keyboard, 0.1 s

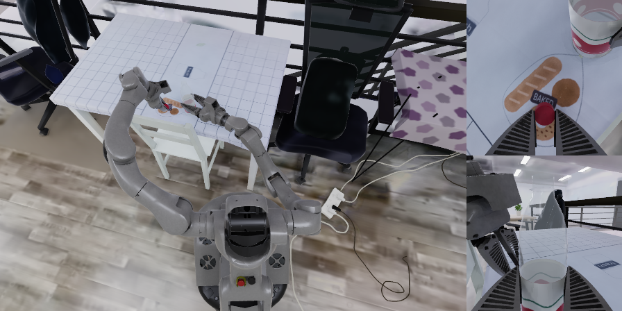R -237 959 831, -79 13 60, 61 -1 80, 66. L -373 1019 843, 8 93 35, 42 28 -86, 28. Camera 1053, -1 88 47, 100 1 0

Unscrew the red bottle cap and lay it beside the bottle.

R> x40 L> x28
